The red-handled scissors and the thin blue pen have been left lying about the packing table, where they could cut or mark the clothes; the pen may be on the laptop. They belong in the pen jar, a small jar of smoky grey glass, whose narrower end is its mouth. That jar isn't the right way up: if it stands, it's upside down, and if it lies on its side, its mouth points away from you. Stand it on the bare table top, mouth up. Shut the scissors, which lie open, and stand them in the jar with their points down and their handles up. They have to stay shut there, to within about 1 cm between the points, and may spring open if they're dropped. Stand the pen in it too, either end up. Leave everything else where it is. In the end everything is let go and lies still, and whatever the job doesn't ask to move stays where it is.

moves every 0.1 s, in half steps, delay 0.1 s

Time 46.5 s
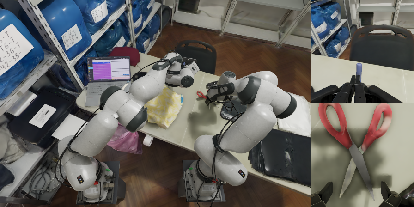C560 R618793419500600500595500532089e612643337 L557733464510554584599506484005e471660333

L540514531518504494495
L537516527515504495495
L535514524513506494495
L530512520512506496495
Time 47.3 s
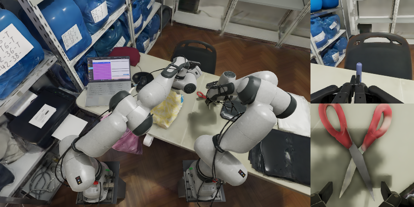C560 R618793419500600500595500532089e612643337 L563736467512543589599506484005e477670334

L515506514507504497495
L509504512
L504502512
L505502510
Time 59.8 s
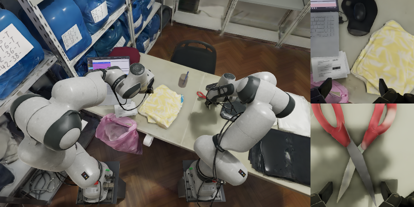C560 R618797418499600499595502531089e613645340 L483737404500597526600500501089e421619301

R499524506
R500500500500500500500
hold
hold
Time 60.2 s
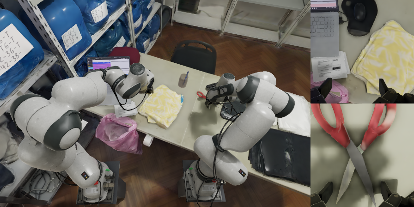C560 R619797418499600499595501531089e613645340 L483737404500597526600500501089e421619301

hold
R500498500
R500494500
R500492500500500500492
R498490499500500500492
R496488500500500500484
R491490495499500502490
R491488495499500502478
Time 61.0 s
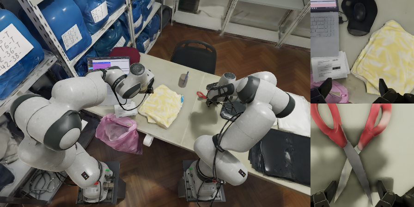C560 R620796419500600500595500531071e613645339 L483737404500597526600500501089e421619301

R487490490497500501486
R489490491497500501460
R486494489496500502460
R487496487496500502460
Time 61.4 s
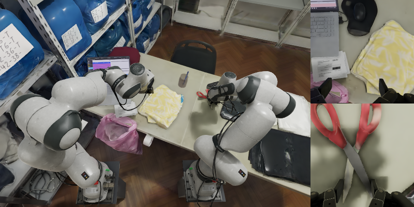C560 R620795419500600500595500531053e612645339 L483737404500597526600500501089e421619301

R485498486496500502465
R483500485496500502474
R482502484496500502484
R483502485496500502492
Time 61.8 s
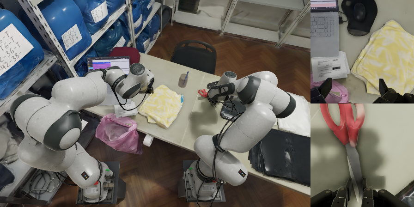C560 R620794419500600500595500531022e612644339 L483737404500597526600500501089e421619301

R487502487498500503493
R489500487499500502493
R491502488499500502493
R491502488
R491502488
R491502488
R491502488
R491502488
R491502488
R491502488
R491502488
R491502488
R491502488
R491502488
R491502488
R491502488499500502540
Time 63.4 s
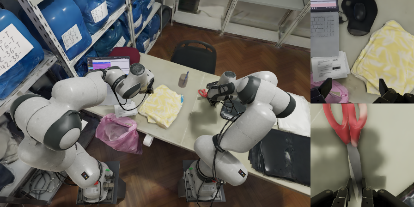C560 R620794419500600500595500532022e612644339 L483737404500597526600500501089e421619301

R491502488499502502540
R493498489499502502540
R501496491500502500540
R497480517492498498540
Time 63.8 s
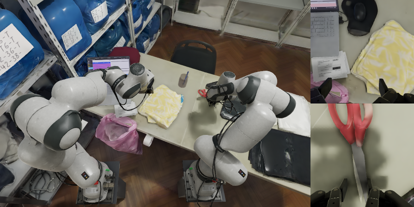C560 R617795418499600499595502532050e612644339 L483737404500597526600500501089e421619301

R487464544487494494539
R486458554488494493530
R475464579485492491521
R472478588480492490512
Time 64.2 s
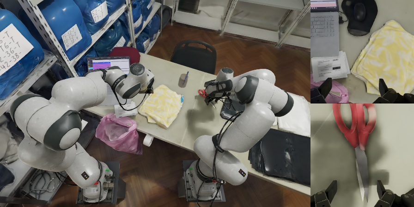C560 R615790422501600492594502535086e609645341 L483737404500597526600500501089e421619300

R477490584482494491500
R475504595482494491500
R480514593481496489500
R487518590481496489500
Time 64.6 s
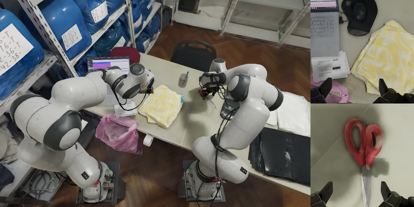C560 R609788430505598483592502540089e606649347 L483737404500597526600500501089e421619300

R491524584486498489500
R499528574488498488500
R506528562491500488500
R512524554493500489500
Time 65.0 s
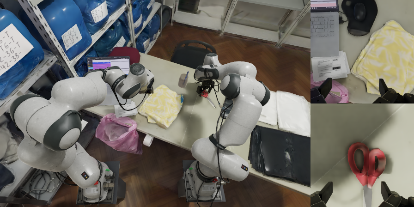C560 R604791440508596474590504542089e602659357 L483737404500597526600500501089e421619300

R515518549496498488500
R518510539497498489500
R521508531499498490500
R522508525501500491500
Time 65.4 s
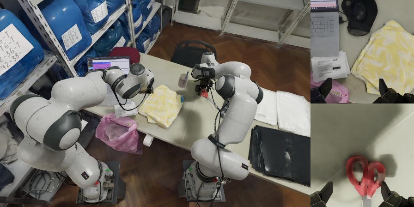C560 R603794443509595471590504543089e601665361 L483737404500597526600500501089e421619300

R522510521501500491500
R522512521501498491500
R521512520501498491500
R519512519504498490500
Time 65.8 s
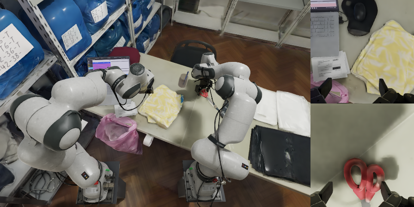C560 R604795443509595471591505542089e601667362 L483737404500597526600500501089e421619300

R519508519504498490500
R517508518502498492500
R517508518502498492500
R517508518502498492500
R517508518502498492500
R517508518502498492500
R514506516502498492500
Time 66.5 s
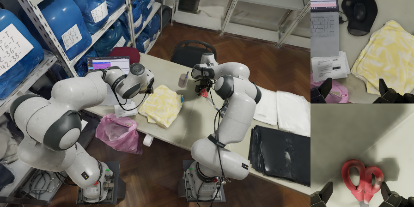C560 R604796444510595471590503543089e600667362 L483737404500597526600500501089e421619300

R511502513503500495500
R505498510
R503496507
R501496503
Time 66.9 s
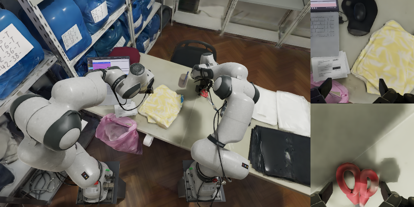C560 R606797446513595472590501544089e600669363 L483737404500597526600500501089e421619300

hold
hold
hold
R499498497500500500460
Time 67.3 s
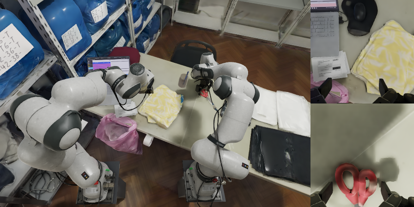C560 R606796446513595472590501543089e600669363 L483737404500597526600500501089e421619300

R499498497500500500460
R499498497500500500460
R496502495499500502460
R494504491499500502460
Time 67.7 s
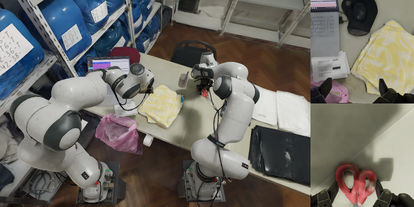C560 R607796447514595472590500543071e600669363 L483737404500597526600500501089e421619300

R494504491499500502460
R494504491499500502460
R494504491
R494504491
R494504491
R494504491
R491476495
R489448495502500504490
R471408506512496507490
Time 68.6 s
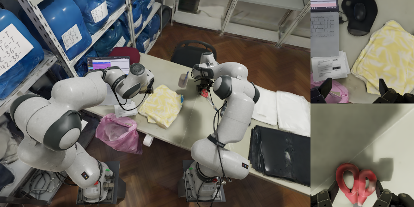C560 R607796447514595473590500543071e599668362 L483737404500597526600500501089e421619300

R455370512520492513490
R440346517527488517490
R435336514532484520490
R434340511534482521490
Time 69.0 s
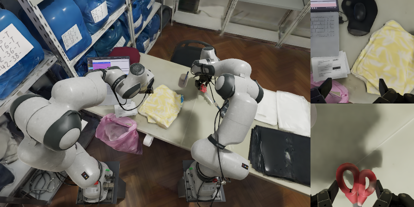C560 R598779454508599486589499546071e599657357 L483737404500597526600500501089e421619300

R434350509536480522490
R432358508538480523490
R430364511539478524490
R429368513539478524490
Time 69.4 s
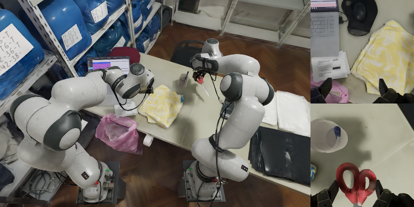C560 R589761459499600504586499552071e598645348 L483737404500597526600500501089e421619300

R428370515539478524490
R429374517541478525490
R429378520540478527490
R430386523540478527490
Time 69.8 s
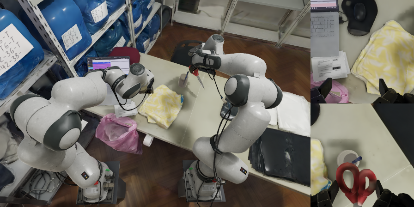C560 R574741466481595526580500560071e597637338 L483737404500597526600500501089e421619300

R432392524540478527490
R431402528540478527490
R430408530540478527490
R432426531537480527490
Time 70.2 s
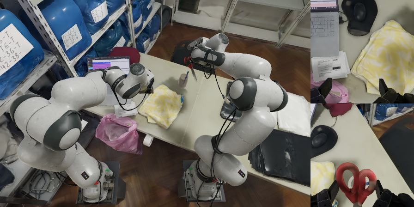C560 R564728470466585539575499567071e599634334 L483737404500597526600500501089e421619300

R437442534535480526490
R451460531530484523490
R464486528524488519490
R478502521518490516490
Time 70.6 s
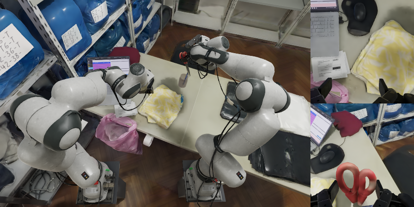C560 R554721474453574548569497572071e604636333 L483737404500597526600500501089e421619300

R484510518513492513490
R488508516513492510490
R491502515511494509490
R492496514512494507490
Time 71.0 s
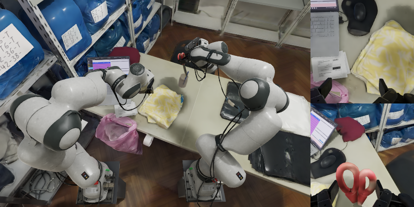C560 R551726475448569550567498574071e609641337 L483737404500597526600500501089e421619300

R493494512510496506490
R494494513511496505490
R495494511511496505490
R496490510510496504490
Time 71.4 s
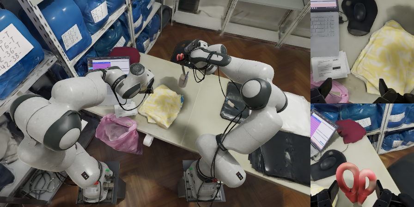C560 R550728476445567551567498575071e612644339 L483737404500597526600500501089e421619300

R499486509508496502490
R502480508506498501490
R505476508507498500490
R505476508507498500490
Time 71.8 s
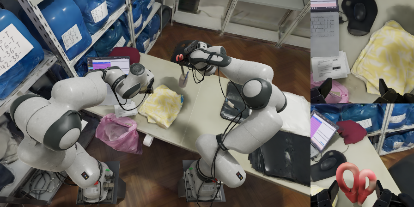C560 R549730477444566551566498575071e613646340 L483737404500597526600500501089e421619300

R505476508507498500490
R506480506
R504486505
R503492502
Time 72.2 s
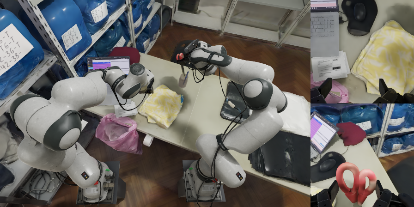C560 R549727477444564552566496575071e613646339 L483737404500597526600500501089e421619300

R501496503
hold
hold
hold
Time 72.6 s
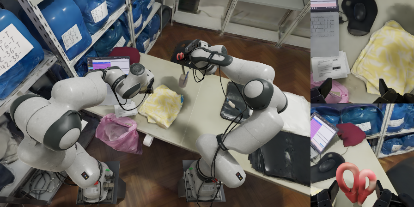C560 R550727477444564552566496575071e614646339 L483737404500597526600500501089e421619300

R501518503
R500536504502500497490
R504560500
R508582495
R511596490
R513600487
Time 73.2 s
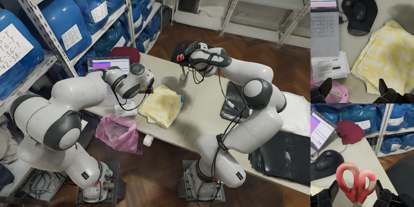C560 R551733477445564553566495575071e615648341 L483737404500597526600500501089e421619300

R508576491
R505568491
R502560492
R504558490
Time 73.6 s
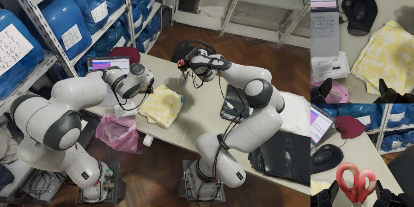C560 R553743476444564553566495575071e618653343 L483737404500597526600500501089e421619300

R501548491
R498544492
R497540493
R497538493
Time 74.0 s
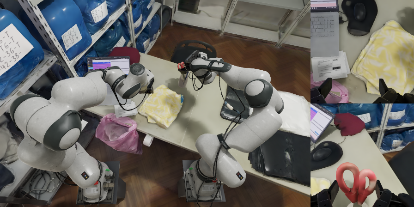C560 R554748475444564553566496575071e620656344 L483737404500597526600500501089e421619300

R497538493
R497534493
R496532495
R494534494
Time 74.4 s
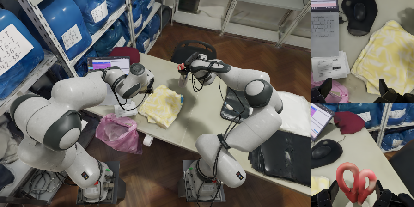C560 R554751475444563553566495575071e621658345 L483737404500597526600500501089e421619300

R494534494
R493530496
R493524496
R495520497
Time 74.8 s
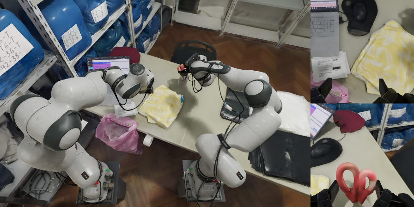C560 R554754475444564553566496575071e621660346 L483737404500597526600500501089e421619300

R495516497
R495516497
R495514497
R495510497
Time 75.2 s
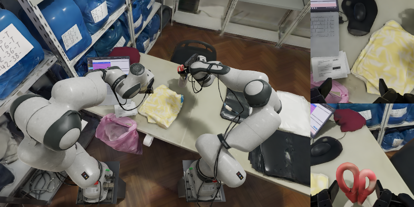C560 R554755475444564553565494576071e621660346 L483737404500597526600500501089e421619300

R497504498
R501500498
hold
hold
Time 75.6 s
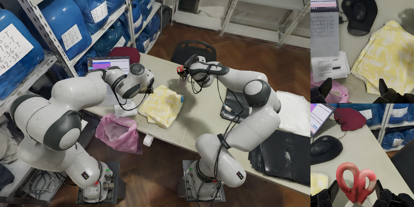C560 R553756475445564553565494576071e621661347 L483737404500597526600500501089e421619300

hold
hold
hold
hold
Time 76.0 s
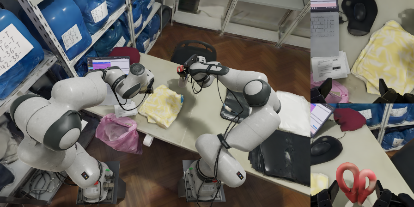C560 R553756475445564553566494575071e621661347 L483737404500597526600500501089e421619300

hold
R501500498500500500518
R501500498500500500518
R501500498500500500518
R501500498500500500512
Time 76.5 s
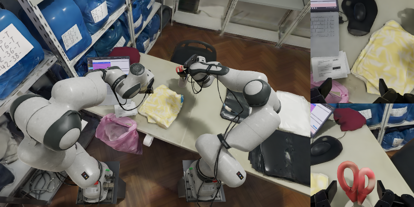C560 R554756475445564553566494575081e621661347 L483737404500597526600500501089e421619300

hold
hold
hold
hold
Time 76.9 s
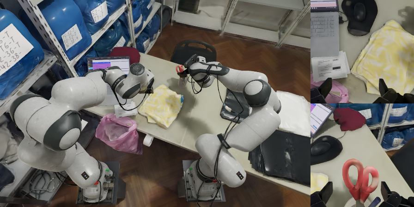C560 R554756475445564553566494575089e622661347 L483737404500597526600500501089e421619300

hold
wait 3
R518478483494500491500
R536460468487500483500
R553442452480502476500
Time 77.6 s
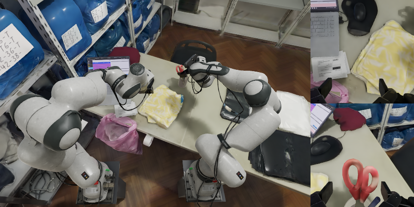C560 R555755474446565553566494575089e620657345 L483737404500597526600500501089e421619300

R564432438474502470500
R569428432471502466500
R570428428470502465500
R552448442476502474500
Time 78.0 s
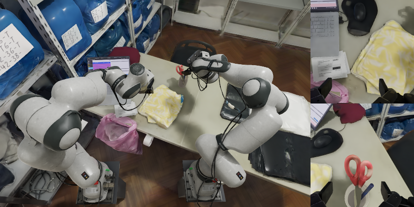C560 R562747469453575547565494576089e613646339 L483737404500597526600500501089e421619300

R532470459484502483500
R514490473491502492500
R503504483494500499500
R497506489
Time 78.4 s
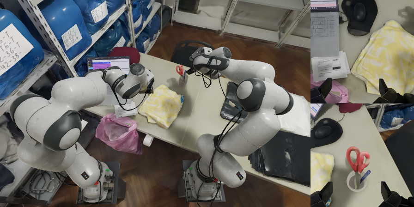C560 R568741464462582542566492575089e605636333 L483737404500597526600500501089e421619300

R497504493
R495498497
R493496500
R495494501
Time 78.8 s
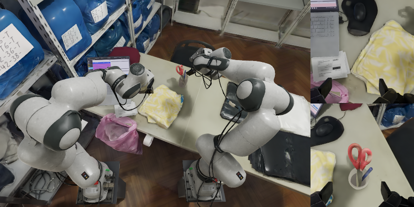C560 R568742462461583540566494575089e605636332 L483737404500597526600500501089e421619300

R495494504
R498494503
R500494504
R500496504
